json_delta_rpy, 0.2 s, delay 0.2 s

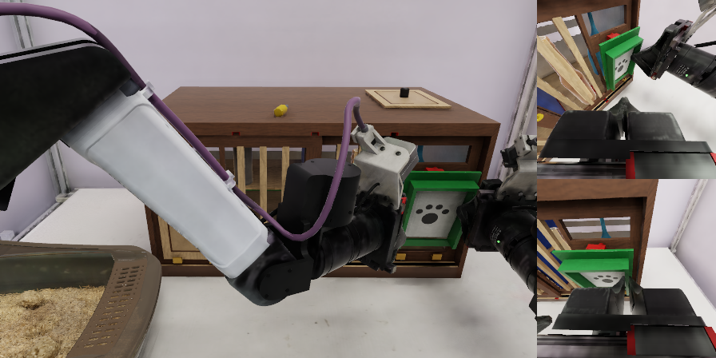R 367 -294 154, 100 1 10, 1 -100 0, 6. L 301 -167 147, 65 -75 -9, -76 -65 -1, 0. Camera -145 6 425, 92 2 -40, 2 -100 0

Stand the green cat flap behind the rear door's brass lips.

{"right": {"position": {"x": 0.4, "y": 0.3, "z": -0.5}, "grip": 0.00}, "left": {"position": {"x": 13.1, "y": -16.0, "z": -1.6}}}
